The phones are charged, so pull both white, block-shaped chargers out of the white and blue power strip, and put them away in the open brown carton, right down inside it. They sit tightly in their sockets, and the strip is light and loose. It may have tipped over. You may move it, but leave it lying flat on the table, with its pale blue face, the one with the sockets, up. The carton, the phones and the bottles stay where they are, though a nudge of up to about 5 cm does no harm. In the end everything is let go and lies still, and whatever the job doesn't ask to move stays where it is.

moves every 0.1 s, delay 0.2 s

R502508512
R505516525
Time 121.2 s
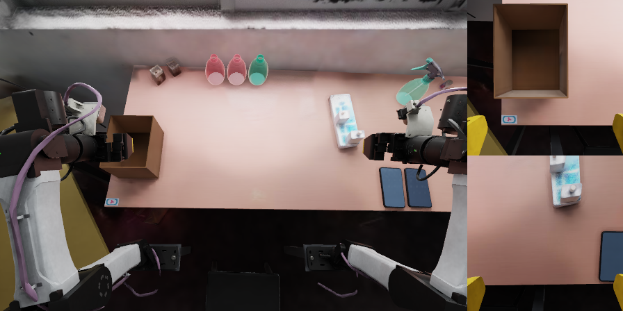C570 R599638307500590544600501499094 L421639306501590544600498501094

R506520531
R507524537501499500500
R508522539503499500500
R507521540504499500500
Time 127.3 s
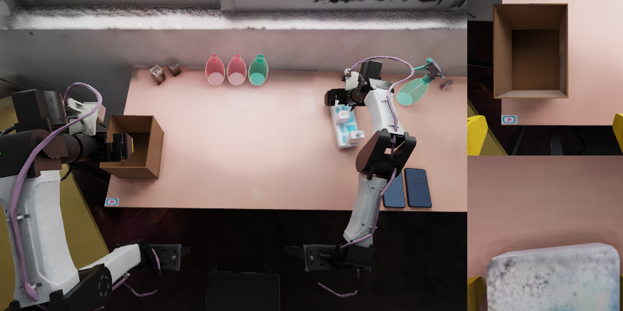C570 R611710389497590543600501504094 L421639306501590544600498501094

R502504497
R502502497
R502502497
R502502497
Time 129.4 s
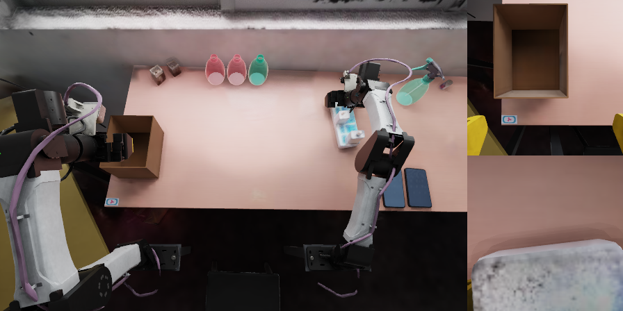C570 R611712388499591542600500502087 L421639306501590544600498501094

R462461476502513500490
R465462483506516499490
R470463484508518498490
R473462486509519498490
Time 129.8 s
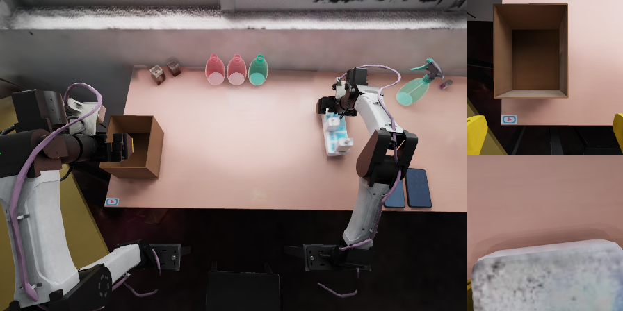C570 R600712376502594535600501494087 L421639306501590544600498501094

R473462487509520498490
R473461488510520498490
R472461488510520498490
R471462486510521498490
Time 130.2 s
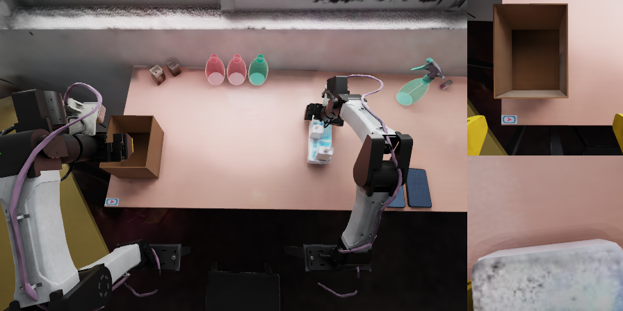C570 R588711367508594533598498479087 L421639306501590544600498501094

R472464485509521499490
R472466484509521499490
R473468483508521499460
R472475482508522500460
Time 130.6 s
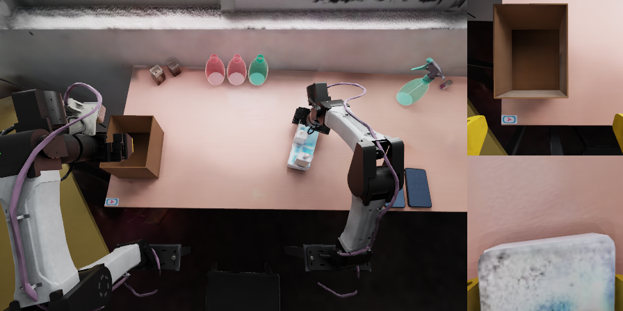C570 R576709359516593533593497464086 L421639306501590544600498501094

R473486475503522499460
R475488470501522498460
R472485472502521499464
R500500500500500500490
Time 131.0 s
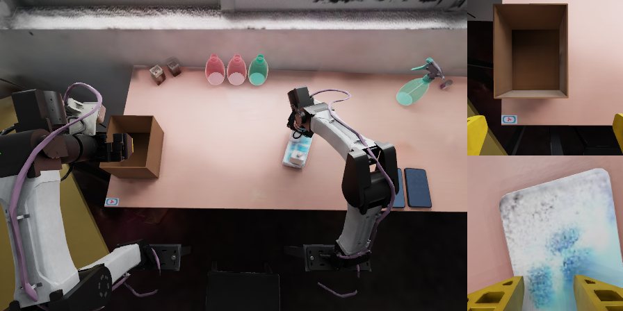C570 R565704354523591535585499448023 L421639306501590544600498501094

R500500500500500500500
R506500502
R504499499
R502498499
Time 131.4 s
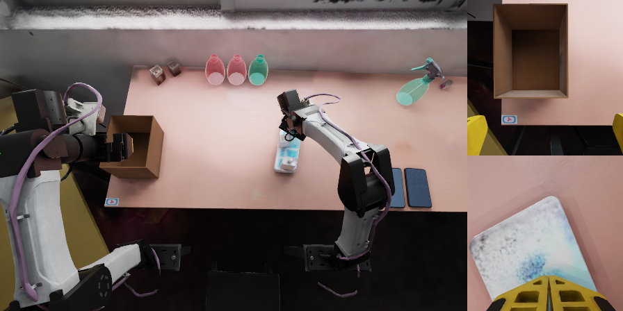C570 R561704352525590536582501443000 L421639306501590544600498501094

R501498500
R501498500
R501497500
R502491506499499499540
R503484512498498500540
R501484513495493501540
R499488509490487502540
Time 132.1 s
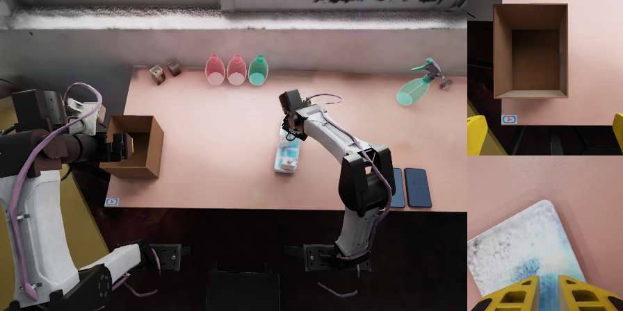C570 R561703352525590536582500442026 L421639306501590544600498501094

R500497501485483503540
R501502497483480503529
R499502495482479504513
R497501495482478504505
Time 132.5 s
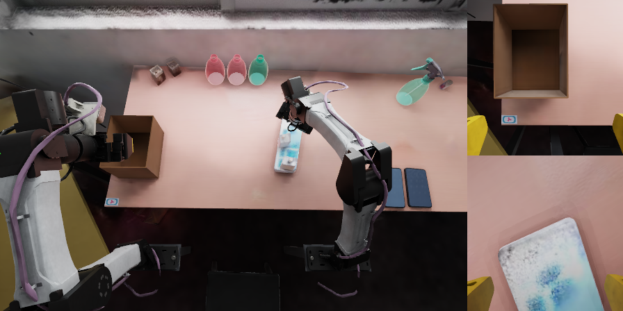C570 R560698357518592534587501451085 L421639306501590544600498501094

R496500496483479504500
R497500493484480504500
R499502490487485503500
R501502489490490502500
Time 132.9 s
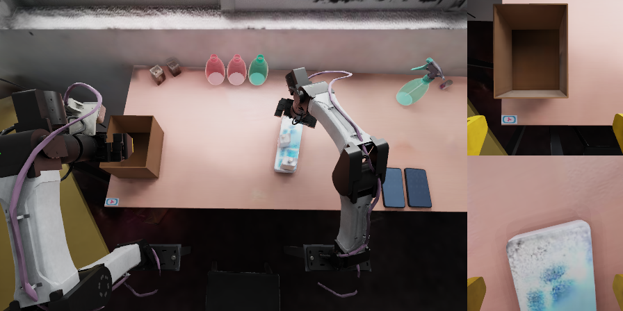C570 R558697359509597524595499468093 L421639306501590544600498501094

R502502491493494501500
R503501495496497500500
R503501498497498500500
R503501498
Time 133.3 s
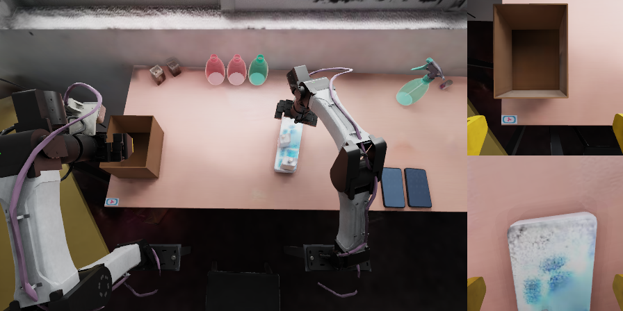C570 R558698357506598517597498477093 L421639306501590544600498501094

R503501499
R502501499
hold
hold
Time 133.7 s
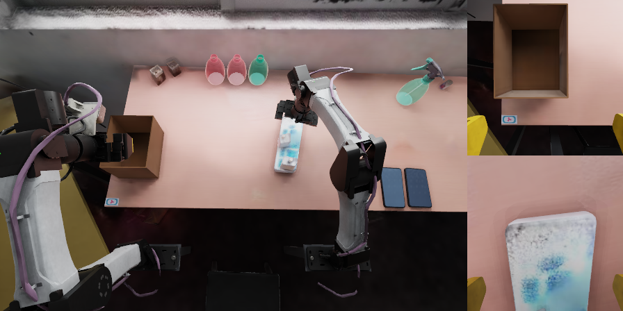C570 R558698357505599515598498478093 L421639306501590544600498501094

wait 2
R501508500
R502516500
R502523498
R502526499
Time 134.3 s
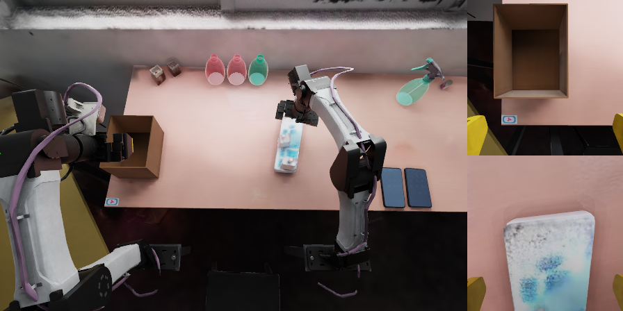C570 R558698357505599515598498478093 L421639306501590544600498501094

R501518502
R500516504
R500515504
R501517502
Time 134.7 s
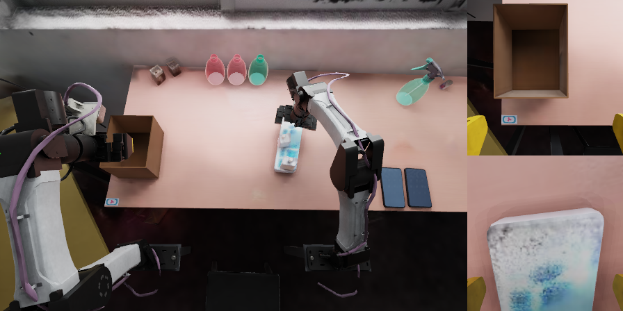C570 R559704356506599513598497478093 L421639306501590544600498501094

R501515501
R501514500
R501513500
R501514500
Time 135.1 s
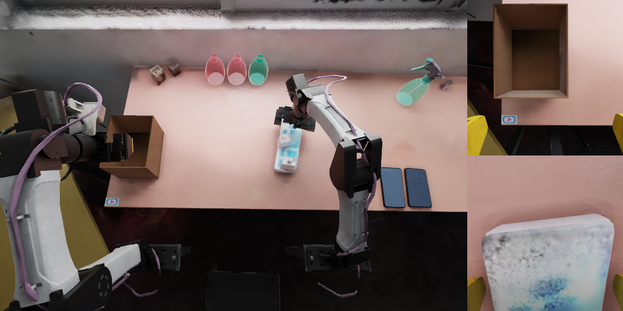C570 R559707356506599514598498478093 L421639306501590544600498501094

R501515500
R501513500
R501511500
R501508500
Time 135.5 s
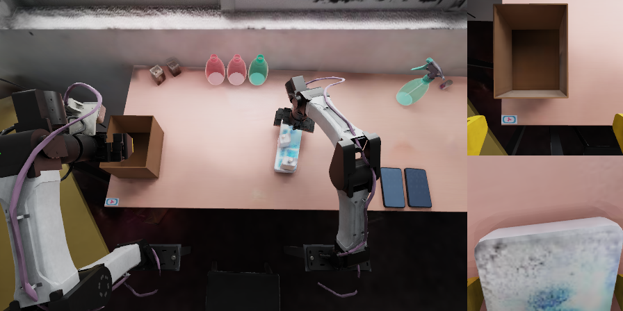C570 R559710357506599515598498478093 L421639306501590544600498501094

R501506499
R501506499
R501506498
R501504499
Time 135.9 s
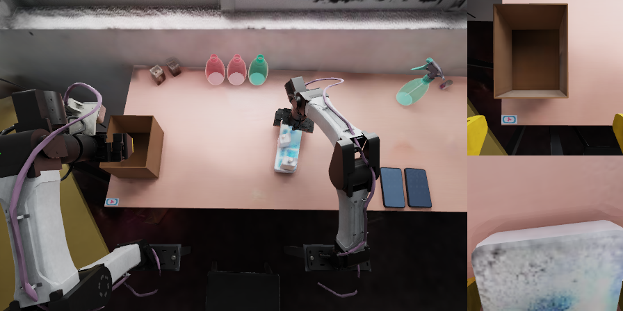C570 R559711357505599515598498478093 L421639306501590544600498501094

R501502500
hold
hold
hold
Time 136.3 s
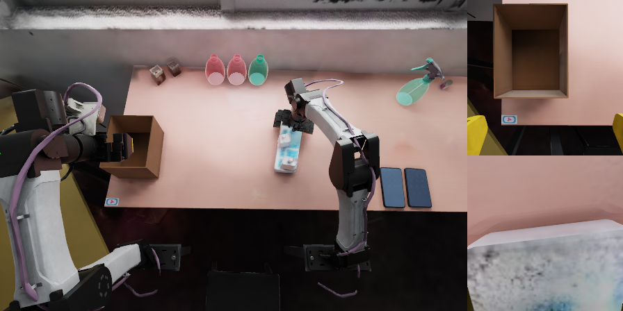C570 R559712357506599515598498478093 L421639306501590544600498501094

hold
hold
R500500499500501500460
R500500499500501500460
R500500499500501500460
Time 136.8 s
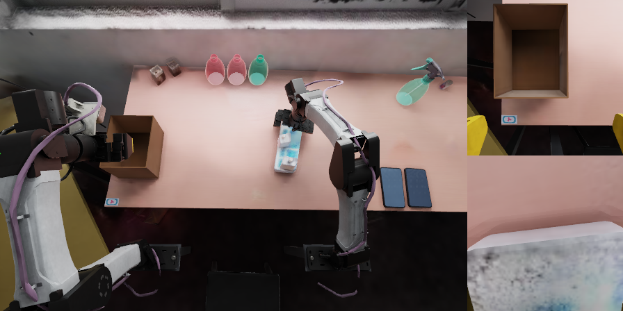C570 R559712357505599515598498478090 L421639306501590544600498501094

R500500499500501500460
R500500499500501500460
R494499493500505500490
R488497487500510500490
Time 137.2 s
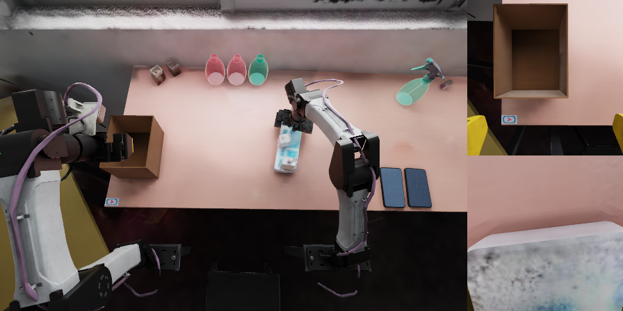C570 R559712357505599515598498478086 L421639306501590544600498501094

R481497479500517500490
R474497474500521501490
R468497469499523501490
R465497466498524501490
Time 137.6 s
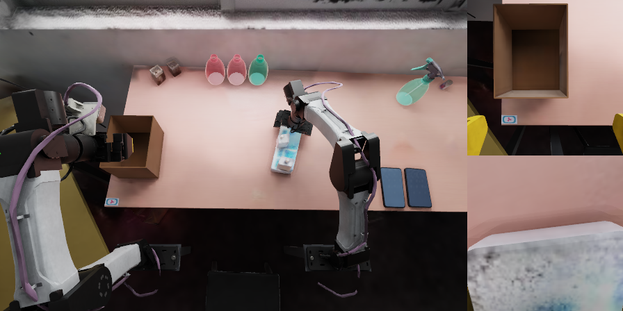C570 R558712355508598517595497469087 L421639306501590544600498501094

R465496465498525502490
R465496464498526503490
R466497462497526503490
R467497462497526504490
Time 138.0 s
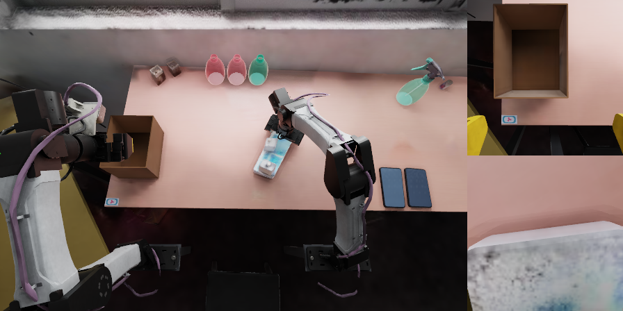C570 R550712348513598517587497450086 L421639306501590544600498501094

R467497461497527504490
R467497462497526504490
R473497469496521505490
R475497472496519505490
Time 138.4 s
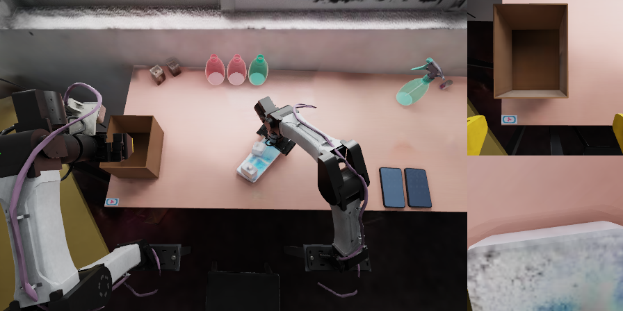C570 R542712339518597515574497432086 L421639306501590544600498501094

R478497475496517505490
R479497476497516505490
R479497478497514505490
R482497482497510504490
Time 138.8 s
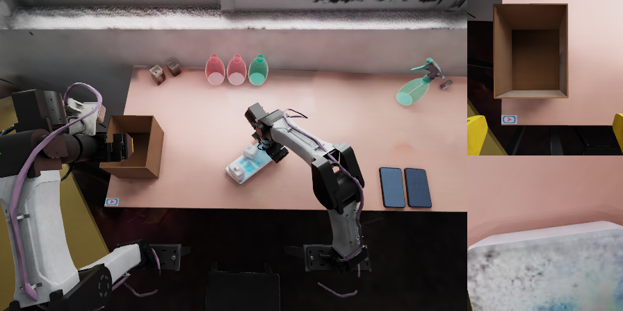C570 R536712334519597513561498421086 L421639306501590544600498501094

R483497484497509504490
R483497484497508504490
R483497484497507504490
R483497485497507504490
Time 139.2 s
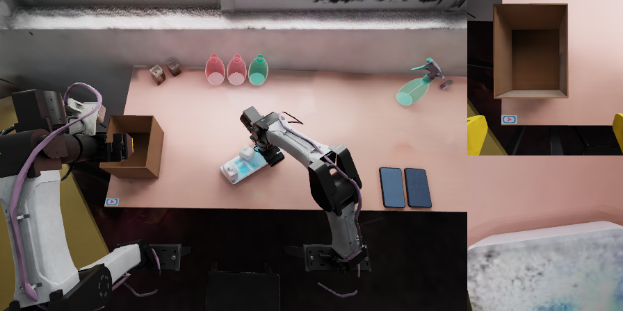C570 R534712330520597511554498416086 L421639306501590544600498501094

R483497485497507504490
R484497487497506504490
R486497489497504504490
R487497491497503504490
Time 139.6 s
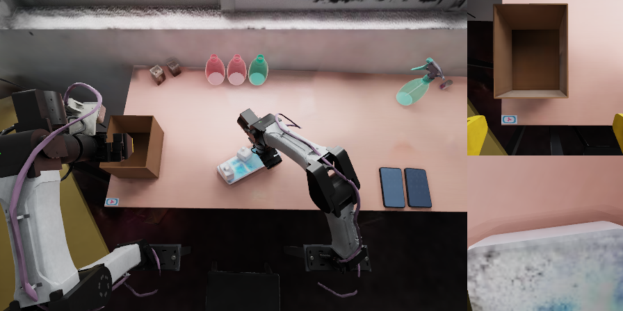C570 R532712328520597510549499413086 L421639306501590544600498501094

R488497492497502504490
R488497492497502504490
R489497493498501504490
R489497494498500503490
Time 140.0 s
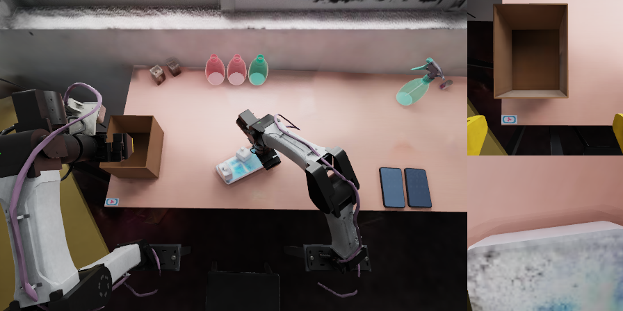C570 R531712327520597509547499412086 L421639306501590544600498501094

R492497496498500503490
R494497498499500503490
R496497500
R497498501
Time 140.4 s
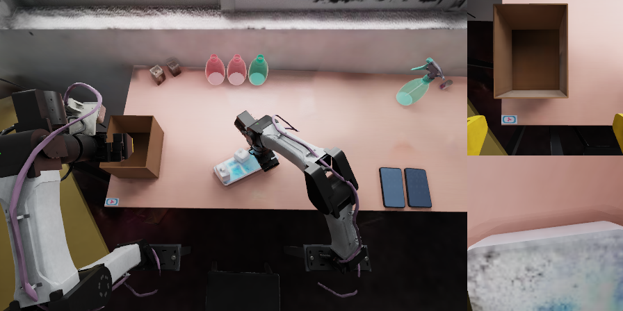C570 R530712325519598507546498411086 L421639306501590544600498501094

R497498501
R498498502
R499498502
R499498502
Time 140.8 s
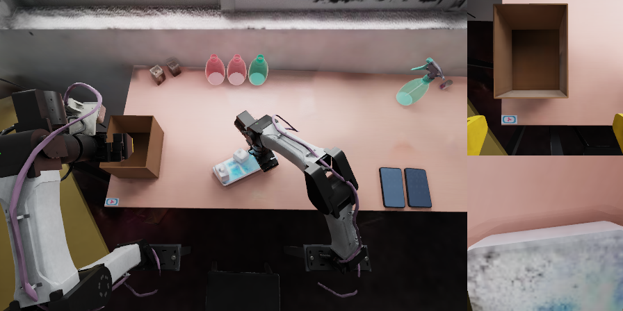C570 R529712325518598506546497411086 L421639306501590544600498501094

R500498502
R500498503
R500498502
R500498502
R500498502
R500498502501500500514 L513507501501506500478
R500498502501500500508 L527515502502512499478
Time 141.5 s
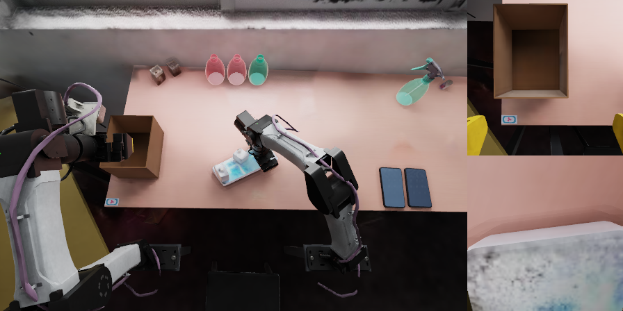C570 R529712325517598506546497411086 L421639306501590544600498501094

R500498502501500500508 L532518502503514499487
R504489502499500502500 L535517502505516498500
R505481500496500506500 L536514505507517498500
R504471499493500511500 L540515506507520497500
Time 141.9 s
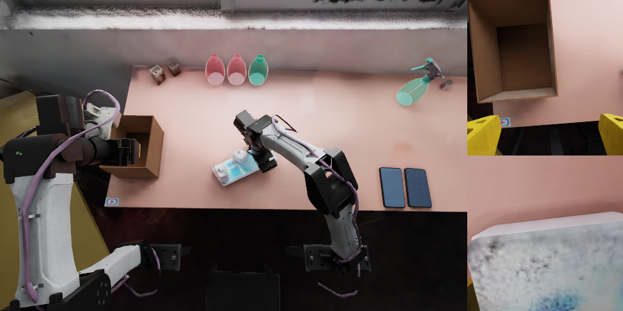C570 R527712325514599506546499411093 L427645305505591542600498492073

R505463499491500514500 L543516507507521497500
R502465499490500516500 L543516508508521496500
R498473496489499517500 L543517507508521496500
R494483492487498515500 L543516507508521496500
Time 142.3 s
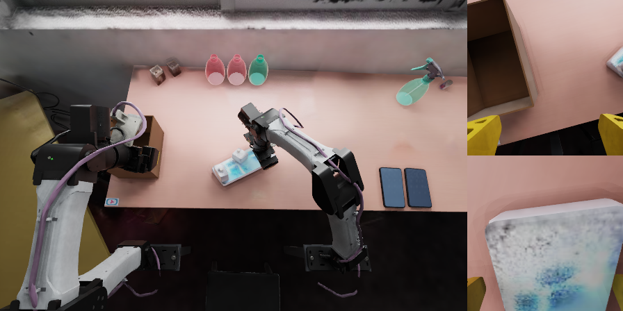C570 R525705326501600501546500411093 L439652306514590542596497473073

R492488490487497514500 L544515507509521496500
R496493492493476510495 L544515507509521495500
R502502491499454507495 L544515507508521495500
R507508491505437504460 L544514507508522495500
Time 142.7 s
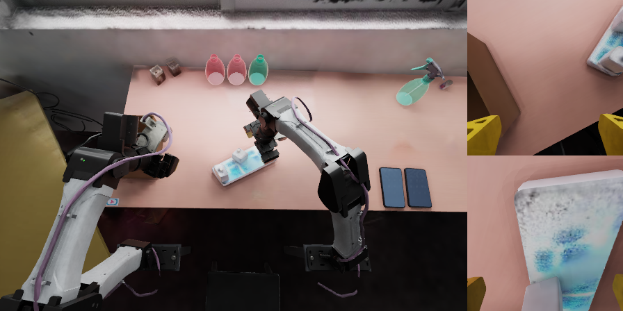C570 R521697327483598494549503413093 L452660306525588541588497453073

R509511492508428504460 L546515508508522495500
R509511495509431503460 L546520508506521495500
R509511496508436503460 L546522508505520496500
R509511496508442502460 L545520509505520496500
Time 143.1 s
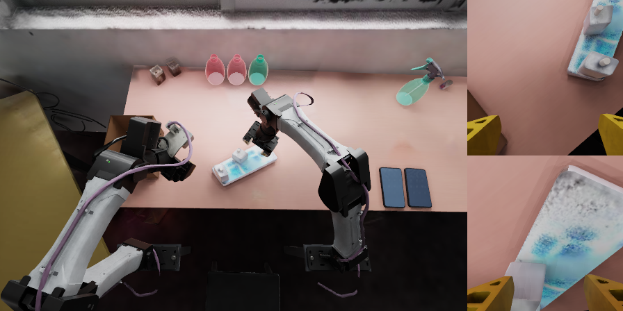C570 R521696327480598492586514452046 L464665307535585539577498436073

R509511497507445502477 L545520510505518496500
R509512497507446502500 L545520511505516495500
R509512497507446502500 L544521511505514495500
R507519496504461501500 L544521513504511496500
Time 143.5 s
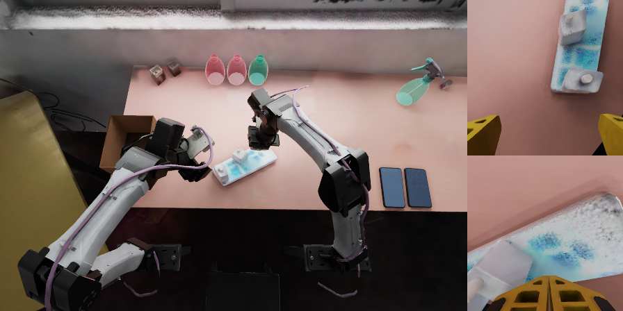C570 R521696327480598492598521508000 L477673310543584534564499423073

R505525495501476499500 L543520516504509496500
R504531494498488498500 L540518516503507496500
R504529494497494497500 L530509515503504496500
R505524497497497497500 L527502516504502495500
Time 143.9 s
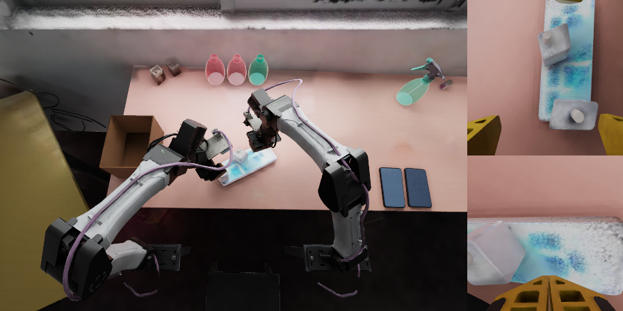C570 R521697327480598491588521543000 L489682312547583529554499416073

R505521497497499497500 L525498517505501495500
R506519496496499497500 L524500516504500496500
R506519495496499497500 L521502514502500497500
R507518495496499497500 L517502512502499498500
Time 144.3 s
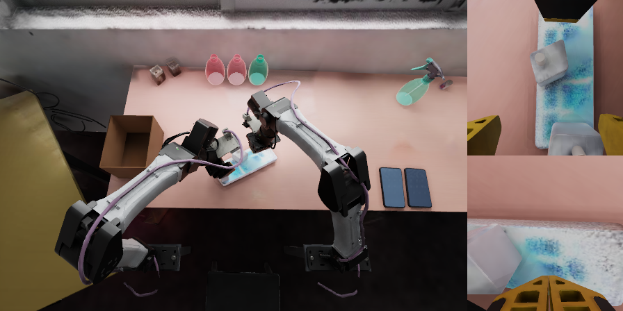C570 R521699327480598492586521546000 L496686315549582529552499414073

R507518495495499497500 L515500511502499498500
R506516495496500497500 L514500509502500498500
R504510497497500498500 L513500509502500498500
R503503498 L512500509502500498500
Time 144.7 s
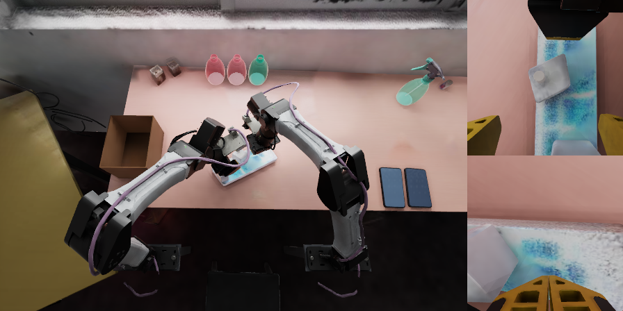C570 R521702327481598490586521546000 L500688318549582529552499415073

R501499501 L511500508
L511499507
L509498506
L508497506
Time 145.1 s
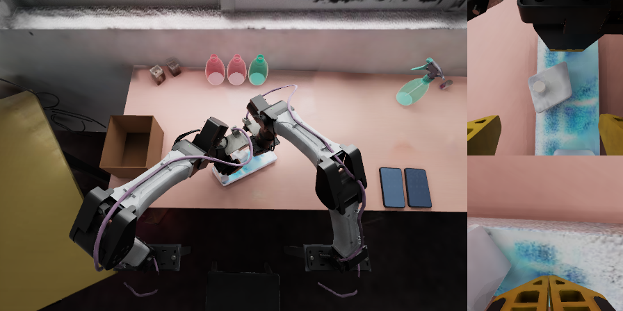C570 R522704326482598488586521546000 L501689319549582529552500414073

L507497505
L506497505
L506498504
L506498504
L505498504
L504498503
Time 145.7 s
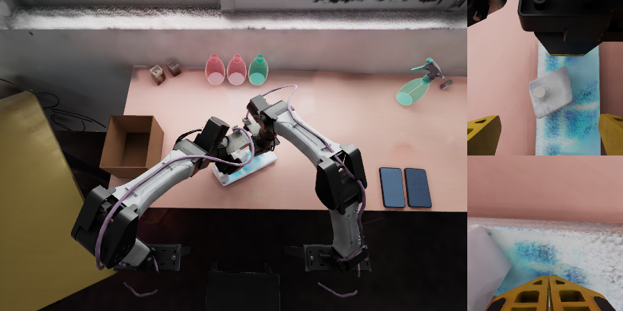C570 R522704326482598488586521546000 L502689320550581530552500414073

L502498501
hold
hold
hold
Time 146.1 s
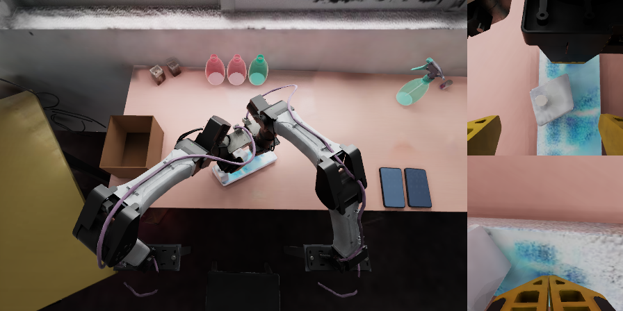C570 R522704326482598488586521546000 L504688321550581531552500415073

hold
R502503501500501500500 L508511503501496498500
R503508502500502500500 L516522507502492497500
R503512501 L516531507501492497500
R503516501 L510536505500492499500
R503515501 L502531505500494499500
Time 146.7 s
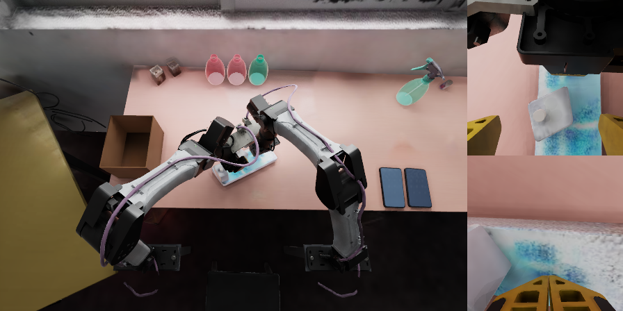C570 R522704326482598488586521546000 L507690322551579534554501416073

R503511501 L500525505501496499500
R502509502 L499516503
R503509500 L498511500
R503509500 L497507499
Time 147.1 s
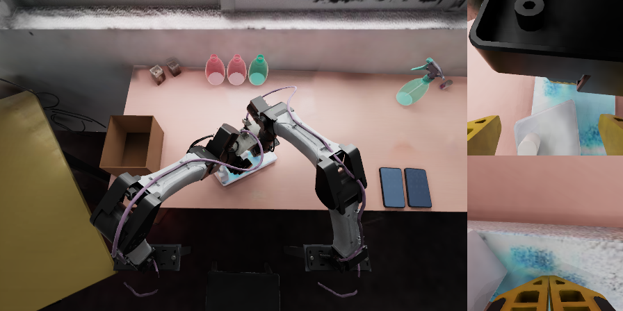C570 R522706326482598489586521546000 L510699323551578536558500419073

R503508500 L496507498
R508514502501502496500 L495508497499499502460
R512519505503501494500 L495508496499499502460
R516527506504501491500 L495508496499499502460
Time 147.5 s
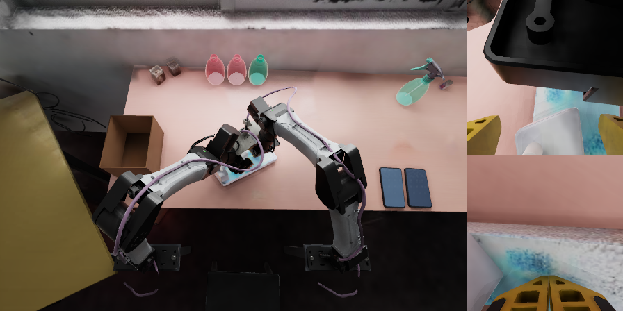C570 R522707326482598488586521546000 L510699324551577537559500419064

R520536508505500488500 L496508496499500502460
R522540509505500487500 L496507496498500502460
R525544510505501485500 L496507495498500502460
R525544510505501485500 L496497495
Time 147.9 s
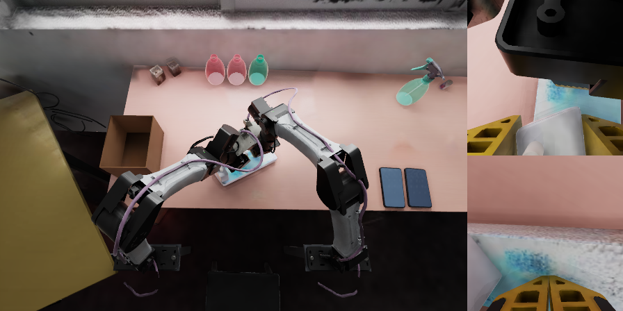C570 R522707326481598490586521546000 L510699324551577538559500419041

R525544510504501485500 L497488496
R525544510504501485500 L497477495
R525544510504501484500 L497467496
R524544510504501485500 L496458496
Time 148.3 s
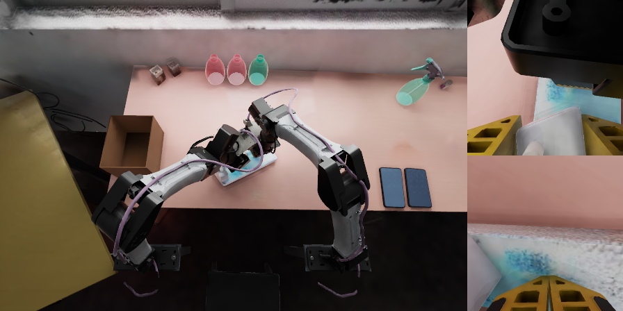C570 R522707326481598491586521546000 L510699324551577538559501419041

R525544510503501484500 L496448497
R526544510503501485500 L494435497
R526544510503501485500 L491422497503500497490
R526544510503501485500 L483424495503500497490
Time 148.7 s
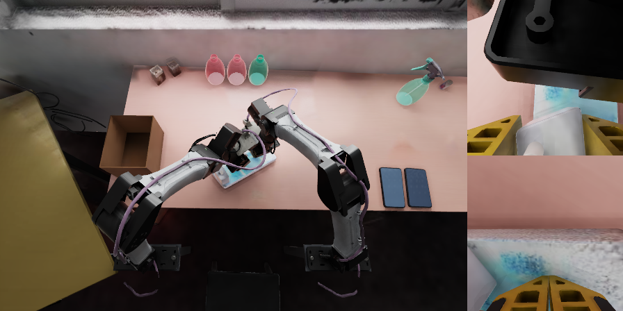C570 R522707326481598491586521546000 L509697323548581534559500419041

R526544510503501485500 L477436495
R526543510503501485500 L474449496
R522536508502501487500 L468457497
R518528505500501490500 L464458498501503498490
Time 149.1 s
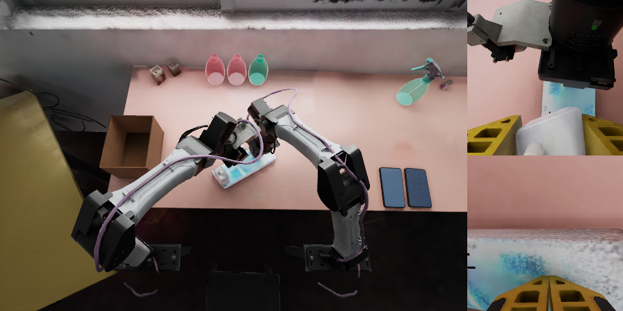C570 R522707326481598491586521546000 L505679322548580537560501420041

R514521504499501492500 L461458500502503497490
R510514502498501494500 L460458501503503496490
R507508500497501496500 L465461500504504496490
R505504499497501497500 L470464499504505496490
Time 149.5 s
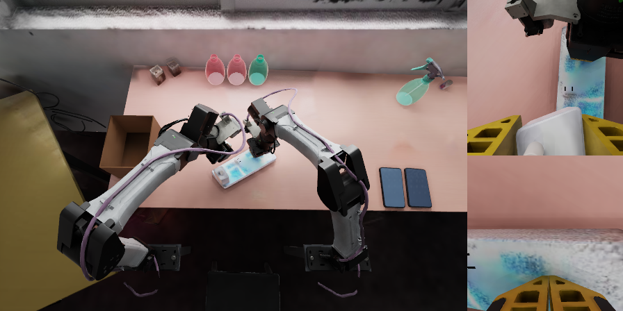C570 R522707326481598491586521546000 L493674322546582536562500422041

R503500498497501499500 L477466499504505496490
R502499499 L486469498504505495490
R502497499 L489469498504505495490
R502496499 L491469498505505495490
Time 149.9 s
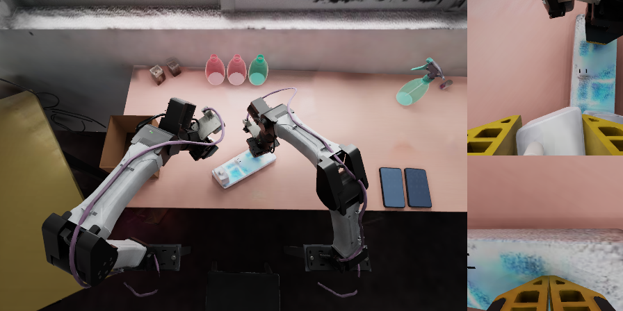C570 R522707326482598490586521546000 L482670323545582535562499422041

R501494499 L490469499505504495490
R501493500 L491469500506503495490
R500492500 L493469500506503495490
R500492501 L494469500506503495490
